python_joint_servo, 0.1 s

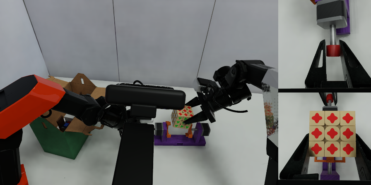R joints 12 112 -95 67 55 -84, 296 -138 149, -11 81 -57, 99 13 -1, 55. L joints -47 104 -59 -4 -11 42, 280 1 74, 34 -64 -69, -93 -11 -36, 19. Camera -154 -37 593, 77 10 -63, 13 -99 0
right.servo_j([0.207, 1.963, -1.666, 1.161, 0.963, -1.463])
right.gripper.move(0.055)
left.servo_j([-0.817, 1.811, -1.032, -0.062, -0.190, 0.733])
left.gripper.move(0.019)

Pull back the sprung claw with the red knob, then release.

right.servo_j([0.212, 1.959, -1.627, 1.117, 0.964, -1.456])
right.gripper.move(0.014)
left.servo_j([-0.816, 1.819, -1.019, -0.045, -0.196, 0.737])
left.gripper.move(0.000)
